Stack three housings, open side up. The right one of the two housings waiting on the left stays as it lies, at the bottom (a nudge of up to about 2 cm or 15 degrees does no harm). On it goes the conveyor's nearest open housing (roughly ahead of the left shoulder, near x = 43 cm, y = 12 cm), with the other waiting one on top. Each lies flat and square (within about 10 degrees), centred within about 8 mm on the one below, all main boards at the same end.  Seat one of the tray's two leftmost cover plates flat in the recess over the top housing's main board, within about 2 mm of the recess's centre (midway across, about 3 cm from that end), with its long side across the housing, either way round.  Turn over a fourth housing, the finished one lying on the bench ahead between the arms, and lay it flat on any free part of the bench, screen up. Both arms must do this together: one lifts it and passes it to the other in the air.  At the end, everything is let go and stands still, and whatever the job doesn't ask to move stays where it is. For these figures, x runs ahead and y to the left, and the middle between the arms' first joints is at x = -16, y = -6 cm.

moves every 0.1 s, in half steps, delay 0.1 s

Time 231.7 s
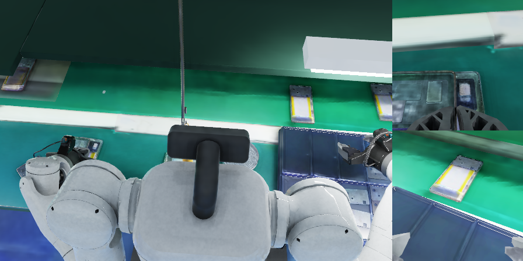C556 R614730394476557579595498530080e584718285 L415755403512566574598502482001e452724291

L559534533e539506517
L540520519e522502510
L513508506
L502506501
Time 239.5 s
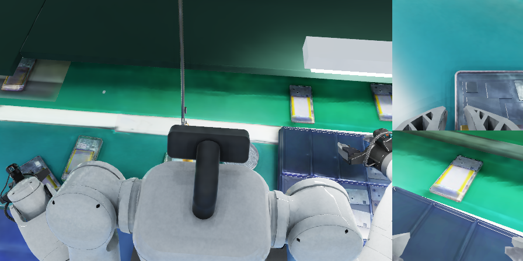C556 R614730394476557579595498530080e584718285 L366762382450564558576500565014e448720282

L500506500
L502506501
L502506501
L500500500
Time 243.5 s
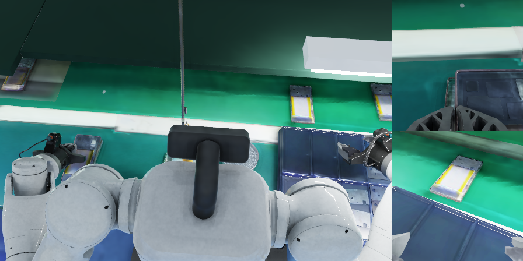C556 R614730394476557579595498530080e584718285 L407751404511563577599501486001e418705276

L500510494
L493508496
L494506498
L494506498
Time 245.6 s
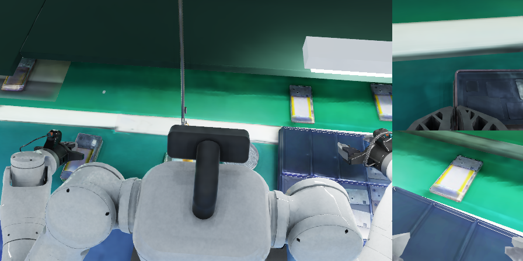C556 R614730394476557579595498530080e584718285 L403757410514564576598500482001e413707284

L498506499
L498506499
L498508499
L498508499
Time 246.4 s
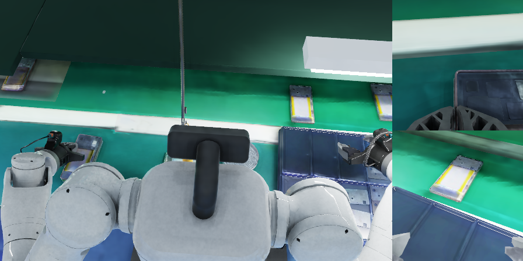C556 R614730394476557579595498530080e584718285 L403759411514564576598500482001e414707285

hold
L500500500500500500514
L500500500500500500514
L500500500500500500510
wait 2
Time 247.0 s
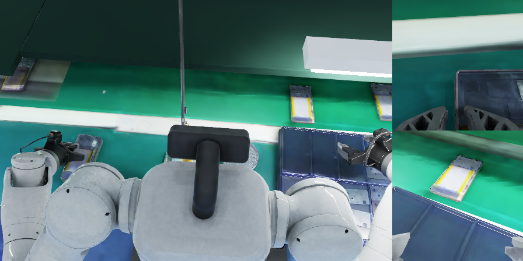C556 R614730394476557579595498530080e584718285 L403759411514564576598500482013e413707285

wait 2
L506470502
L510440503
L531420517502502501540
L549420526502502501540
L567416535504502501540
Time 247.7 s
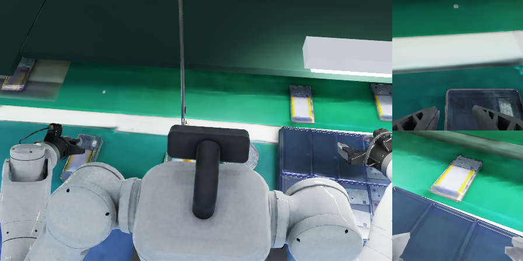C556 R614730394476557579595498530080e584718285 L407749412514565575598499482036e413707285

L573416537504502501533
L549446524504502501521
L520478512504502501508e494498507
Le492492498
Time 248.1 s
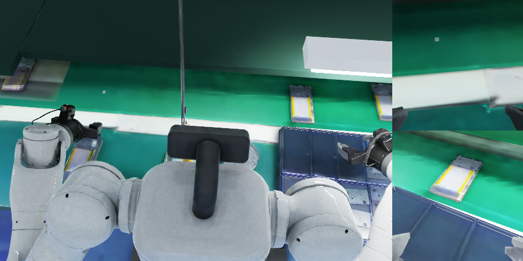C556 R614730394476557579595498530080e584718285 L417736417514564576598500482078e414710290

hold
hold
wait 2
R501502496500498500500e503498497
R504512486497494497500e510490486
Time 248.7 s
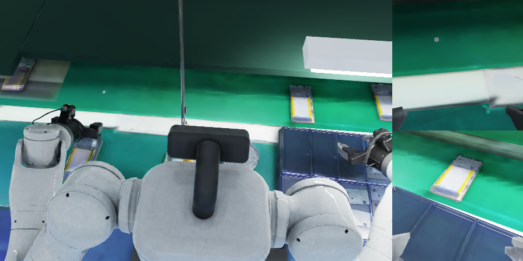C556 R614730394476557579595498530080e585717284 L417736417514564575598500482078e413710290

R508524471496486493500e521478475
R510532455492480492500e531466463
R516540440488476491500e539454455
R520542429489470489500e546442452
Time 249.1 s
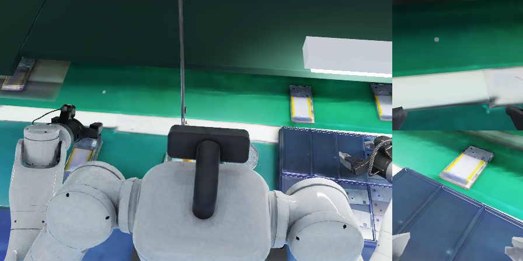C556 R615735388470560574591495541080e589712279 L417736417514564575598500482078e413710290

R523544417487466488500e551432452
R523542409487462488500e553422457
R523534407487460488500e555414465
R526528405486460490500e554410475
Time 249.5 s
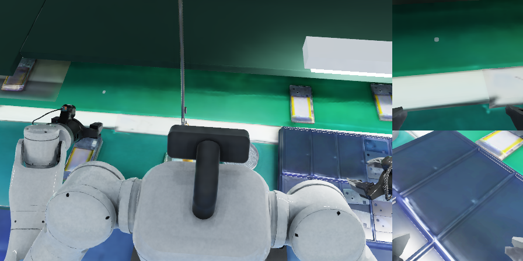C556 R618742373457567561576490564080e599699271 L417736417514564575598500482078e413710290

R527520410486458492500e553410488
R526516414488460492500e549414501
R525510424489462493500e545418508
R523508432491462495500e541426517
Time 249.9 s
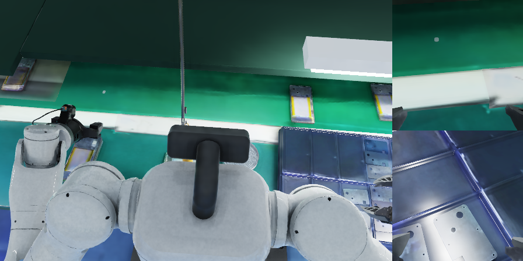C556 R622744356446573541553491585080e609682269 L417736417514564575598500482078e413710290

R519506445492466498500e536436527
R517506455492472498500e528448526
R514504464494476498500e522460525
R511502474496482499500e516472519
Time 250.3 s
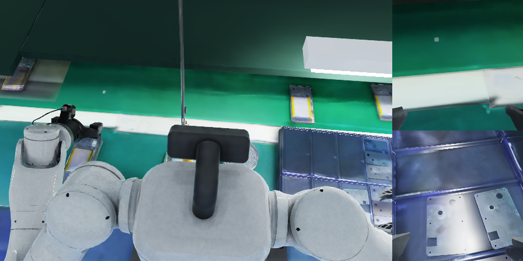C556 R625745346439575525531493595080e616670273 L417736417514564575598500482078e413710290

R506502485496490499500e509484513
R502502492e503494505
R501500498
hold
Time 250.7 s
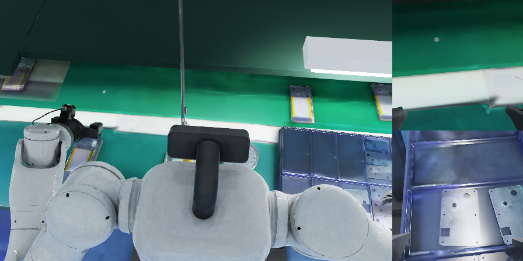C556 R626745343438576520525495597080e618667276 L417736417514564575598500482078e413710290

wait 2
R495504503501500502500e501502502
R481518507504498509500e505508514
R465534513504496516500e510514525
R460542516503496519500e511516534
R465540515503498518500e513514537
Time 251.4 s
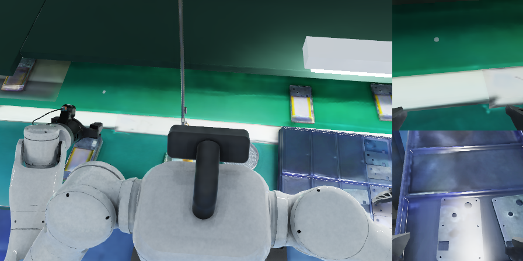C556 R622750345432570520524495597080e619668279 L417736417514564575598500482078e413710290

R475534510503500513500e511510530
R486520505502500509500e507506521
R495510503e503504511
hold
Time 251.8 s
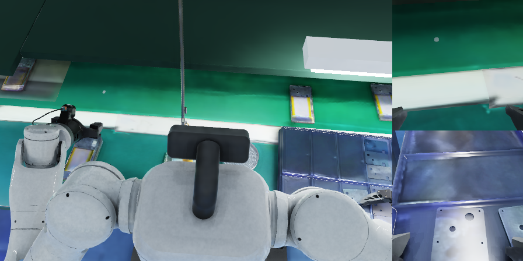C556 R617755346426563521523495597080e621670284 L417736417514564575598500482078e413710290

hold
hold
hold
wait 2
R500504500500500500476
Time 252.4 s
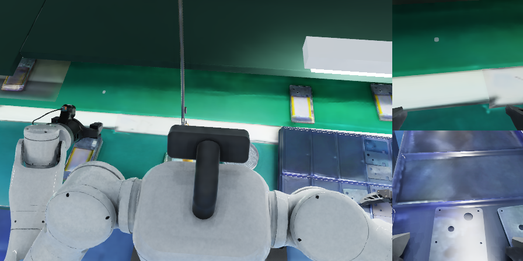C556 R617755347426563521524495597080e621670284 L417736417514564575598500482078e413710290

R500508500500500500476
R500506500500500500487
R500504500e508482515
R499504502e508480515
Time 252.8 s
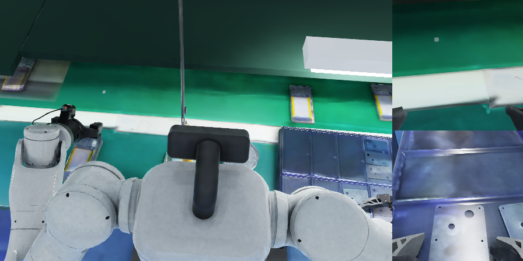C556 R617756347426563522524494597057e621670285 L417736417514564575598500482078e413710290

R500508492
R500506494
hold
R500502500
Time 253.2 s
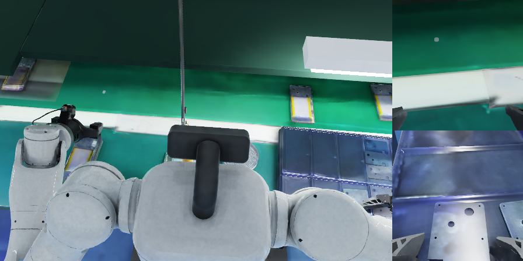C556 R617757347426563521523495597057e622668287 L417736417514564575598500482078e413710290

R499504502
R499504502e505490512
R500506500e506490510
R500500500500500500500
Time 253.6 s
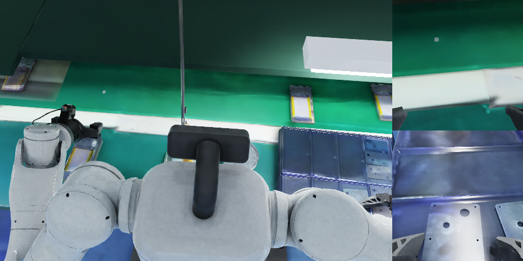C556 R617757348426563522523494597057e622667288 L417736417514564575598500482078e413710290

hold
hold
hold
R498502499500500500479
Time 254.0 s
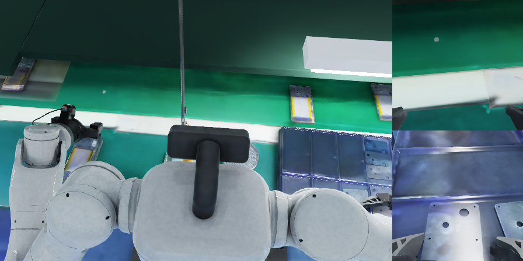C556 R617757348426563522524493597057e623667288 L417736417514564575598500482078e413710290

R500502500500500500479
R501500498500500500488
R501500498500500500493
R501502498500500500493
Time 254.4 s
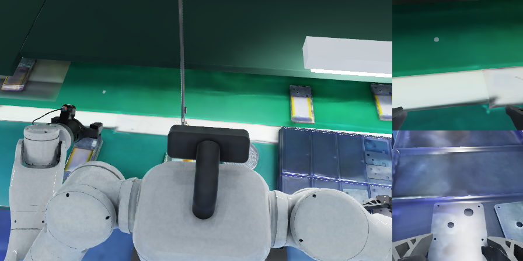C556 R617757348426563523524493597044e622667288 L417736417514564575598500482078e413710290

R500502500498500499493
R499460498
R499420498
R503440505
R503480505
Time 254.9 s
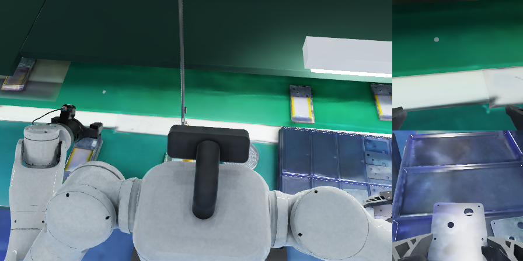C556 R617749348426563522524495597044e621667283 L417736417514564575598500482078e413710290

hold
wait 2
R495500503e500502500
R487500511499502504490e498508499
R472502526498506506490e496516499
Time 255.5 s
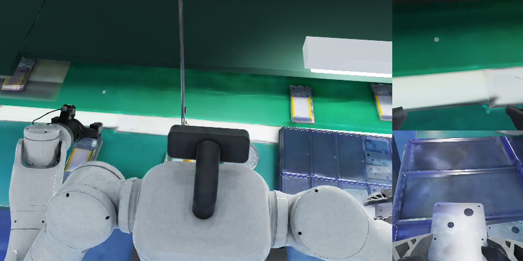C556 R616748348426563522524494597044e620667282 L417736417514564575598500482078e413710290

R457504542496510507490e494526498
R445502556496512507490e492534500
R434500567498512508490e491540502
R423498578497510510490e490548508
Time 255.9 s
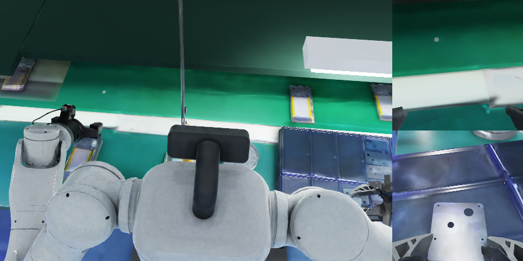C556 R608749357425561525532500595044e619673281 L417736417514564575598500482078e413710290

R414492588496510507490e489554516
R409484597499510504490e488554522
R404476600501508502490e488556530
R402470600502506501490e488554538
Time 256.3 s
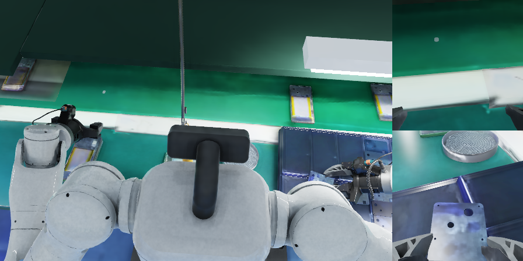C556 R591748373425559529540506592044e617683285 L417736417514564575598500482078e413710290

R402462600502506499490e488552544
R404454594505506495490e489546549
R412450586508504494490e488540551
R422448574508502494490e490534551
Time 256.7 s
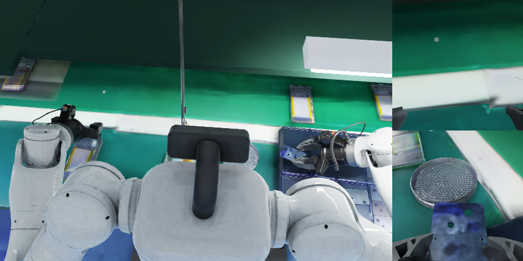C556 R572742392428561533545505589044e614692293 L417736417514564575598500482078e413710290

R433448565508502492490e491526549
R445454551508502492490e493520542
R459462536507502496490e493514531
R475476522505500497490e497508518
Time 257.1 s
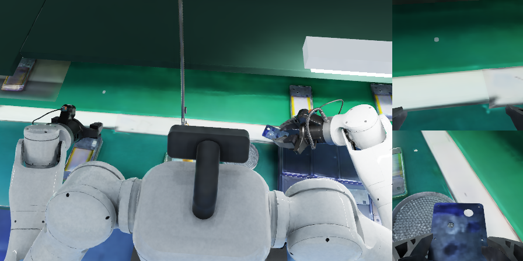C556 R560733403432564537548499588044e613697301 L417736417514564575598500482078e413710290

R489490509e500502508
R497498503
hold
hold
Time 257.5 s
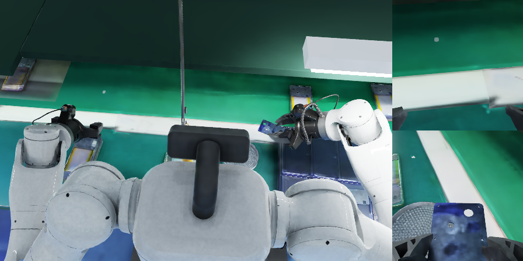C556 R558731405433564538547497588044e612699304 L417736417514564575598500482078e413710290

hold
R499506512501504502490e495508503
R497522541500514506490e482526514
R488546573499526512490e462548531
R469568599498534516490e443564549
R438584614496534515490e425568569
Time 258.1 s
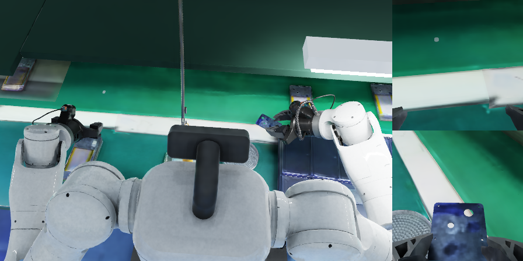C556 R557738416436560548559500580044e606704308 L417736417514564575598500482078e413710290

R404590617492530512490e410564587
R369584614492524506490e398552601
R347570603494516498490e394534606
R338548586496506493490e398516601
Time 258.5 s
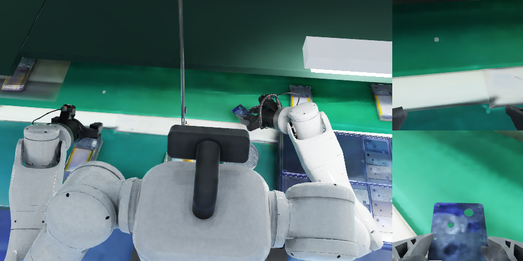C556 R538756439445559558575506565044e589716324 L417736417514564575598500482078e413710290

R353528568499502489490e407502589
R383510547501500488490e428494567
R429504526503498490490e456492540
R470498512e481496518
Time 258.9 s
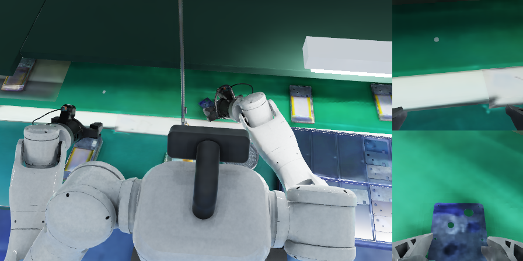C556 R512762451451564559577501563044e573717339 L417736417514564575598500482078e413710290

R495500505
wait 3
R502502501
R502504501
R500506500
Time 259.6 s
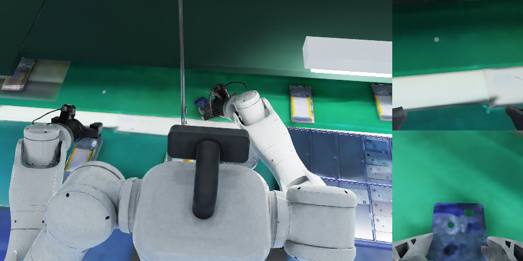C556 R510762452451564559577500564044e571717341 L417736417514564575598500482078e413710290

R500506500
R500506500
R500506500
R498506499
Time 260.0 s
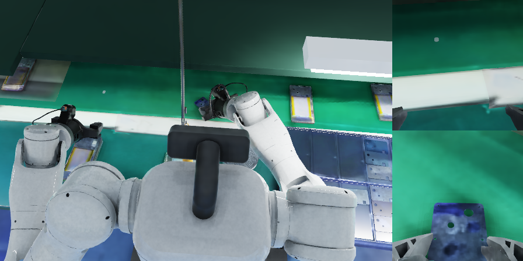C556 R510763452451564559577500564044e570717341 L417736417514564575598500482078e413710290

R498506499
R499506498
R501506498
R501508498
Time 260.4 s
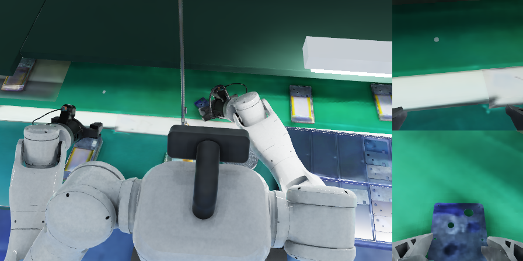C556 R510764452451564559577500564044e570717341 L417736417514564575598500482078e413710290

R501510498
R499510498
R499508498
R499508498
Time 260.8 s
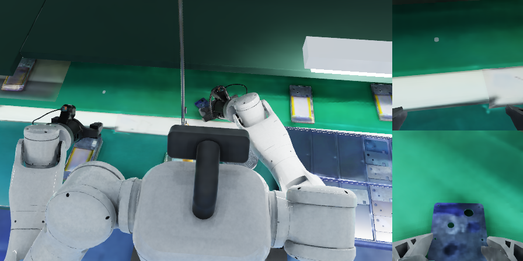C556 R510765452451564560577500564044e570717341 L417736417514564575598500482078e413710290

R500500500
hold
hold
hold
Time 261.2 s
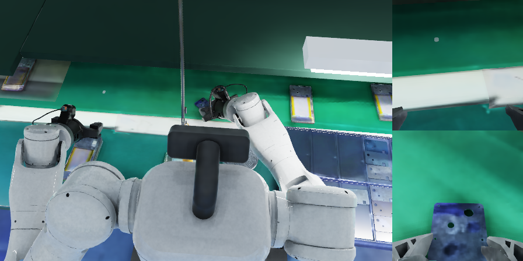C556 R510765453451564560577500564044e570717341 L417736417514564575598500482078e413710290

R500502500500500500515
R498502499500500500515
R498500499500500500510
hold
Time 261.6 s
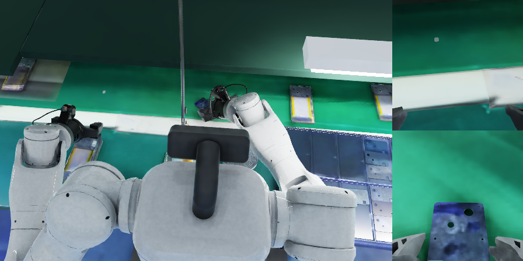C556 R510765453451564559577500564056e570717341 L417736417514564576598500482078e413710290

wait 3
R500480500
R500460500
R537442502
R574436502
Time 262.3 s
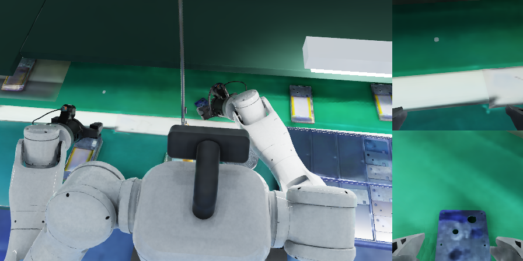C556 R510760452451564559577500564057e572716341 L417736417514564576598500482078e413710290

R598436504
R593434503
R593432503
R592434504
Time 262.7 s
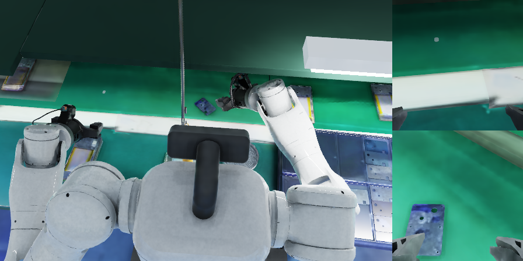C556 R527748451451564559577500564057e583713340 L417736417514564576598500482078e413710290

R592434504
R593432503
R559456504
R524484504
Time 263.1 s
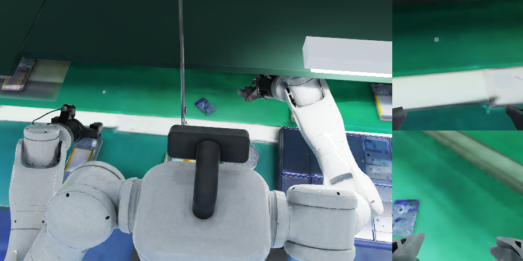C556 R544736452451564559577500564057e593707339 L417736417514564576598500482078e413710290

hold
hold
L503502503501500498500e501502502
L517512513500502494500e505510512
L540528528499506489500e511520528
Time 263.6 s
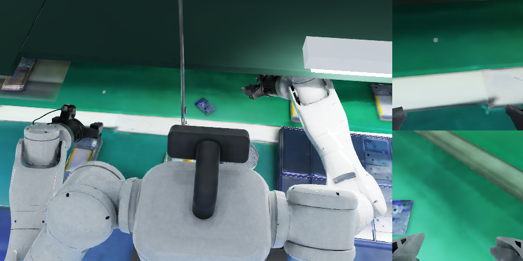C556 R545735452451564560577499563057e594706339 L418736417515564576598500481078e413710291

L562544540497508487500e515528544
L586550550497512482500e520532557
L608552559497518482500e522536570
L630552564496522484500e525534584
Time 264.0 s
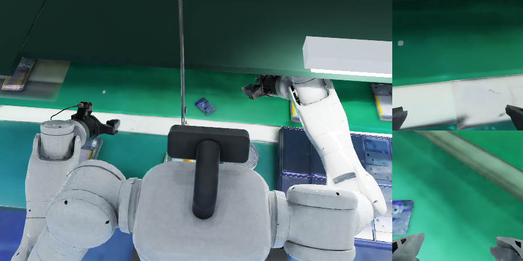C556 R545735452451564560577500564057e594706338 L433744426526563573596490474078e416715300

L652548566495526486500e528530595
L664542566496530491500e530522602
L670534559497534495500e531514606
L667528550498536499500e531504608
